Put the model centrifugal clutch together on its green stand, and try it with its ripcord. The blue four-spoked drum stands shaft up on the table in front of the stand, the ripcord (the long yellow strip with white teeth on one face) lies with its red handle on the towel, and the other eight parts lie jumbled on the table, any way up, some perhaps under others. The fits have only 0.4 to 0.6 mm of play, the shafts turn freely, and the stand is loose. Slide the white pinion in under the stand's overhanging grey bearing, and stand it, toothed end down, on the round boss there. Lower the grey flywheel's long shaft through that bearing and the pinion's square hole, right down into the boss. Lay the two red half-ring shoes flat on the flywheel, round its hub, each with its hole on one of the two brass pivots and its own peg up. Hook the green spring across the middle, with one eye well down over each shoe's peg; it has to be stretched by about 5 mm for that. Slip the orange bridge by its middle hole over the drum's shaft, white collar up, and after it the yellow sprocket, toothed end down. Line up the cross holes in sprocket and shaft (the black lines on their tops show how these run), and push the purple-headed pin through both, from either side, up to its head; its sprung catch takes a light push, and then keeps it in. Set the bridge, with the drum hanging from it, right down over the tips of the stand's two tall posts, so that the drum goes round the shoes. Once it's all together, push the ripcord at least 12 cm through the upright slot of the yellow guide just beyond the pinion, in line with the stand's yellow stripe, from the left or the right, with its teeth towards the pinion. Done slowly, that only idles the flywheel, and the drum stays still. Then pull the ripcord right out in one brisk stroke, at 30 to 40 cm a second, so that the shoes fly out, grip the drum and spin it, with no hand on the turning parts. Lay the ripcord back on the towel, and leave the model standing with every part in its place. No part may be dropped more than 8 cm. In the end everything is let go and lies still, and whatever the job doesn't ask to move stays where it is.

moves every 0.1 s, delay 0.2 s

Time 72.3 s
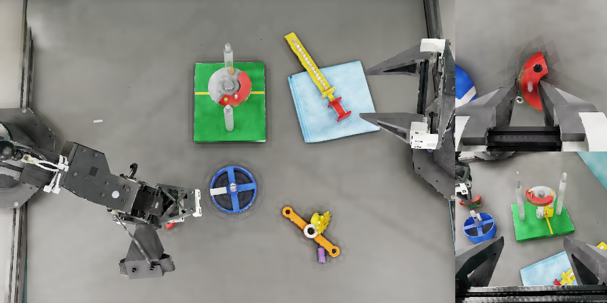C579 R547645301408535517518499598062 L467698258519598495402518491021

L500499500500500500481
L500499500500500500481
L503489499499500498490
L508478497499500496490
L506472497499500497490
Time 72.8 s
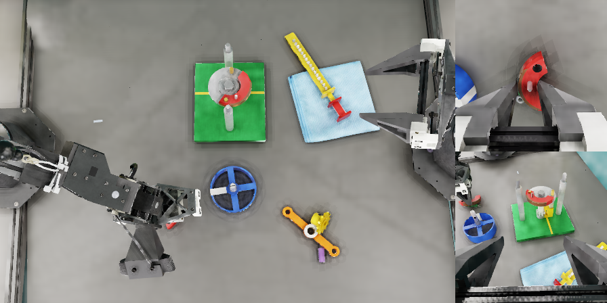C579 R547645301408535517518499598062 L467698258519598495402518491020

L504469498
L503474498500500499490
L503479498
L502488499500500500490
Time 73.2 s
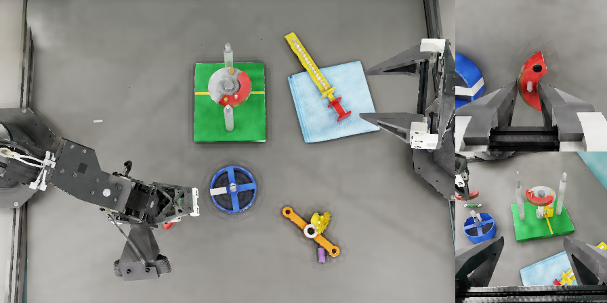C579 R547645301408535517518499598062 L467690258519598495402519491020

L502494500
L503496500
L504496500
L504496499
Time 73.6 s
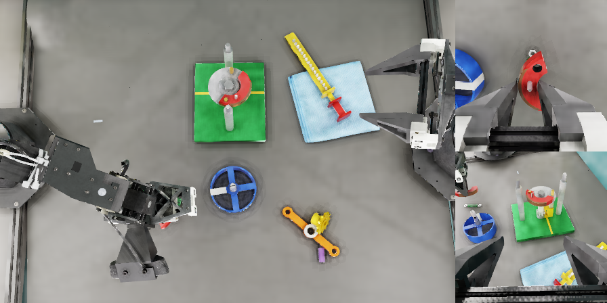C579 R547645301408535517518499598062 L466689258518598495402517491020

L504496499
L504496499
L504496499
L503497500
L502499501
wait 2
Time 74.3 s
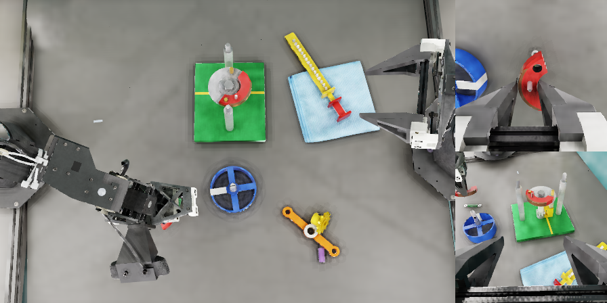C579 R547645301408535517518499598062 L467688257519598495402519491020

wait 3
L498498508500494502490
L498495515499488503490
L497489528498475505490
L498484537497466505490
L500481545497457507490
L501480550496452508490
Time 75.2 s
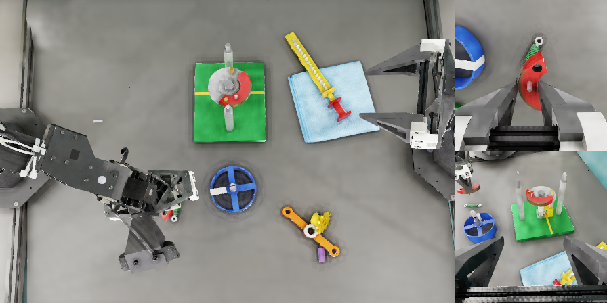C579 R547645301408535517518499598062 L467686264516599496405515471020

L505482553497449509490
L508486554497448510490
L515484554498448509490
L520482555498448508490
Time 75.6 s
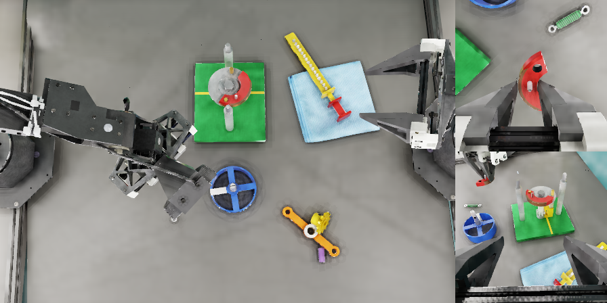C579 R547645301408535517518499598062 L468677283508600499445504417020

L527480556498449506490
L531480557498450506490
L535482555499454504490
L536484552499458503490
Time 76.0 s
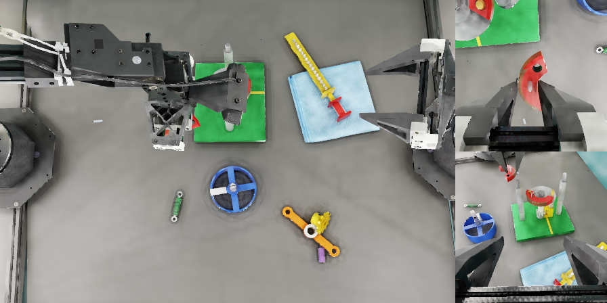C579 R547645301408535517518499598062 L477669303502600499507499400020

L531491541499468502490
L525499531500475501490
L516504518500486500490
L509506508500493500490
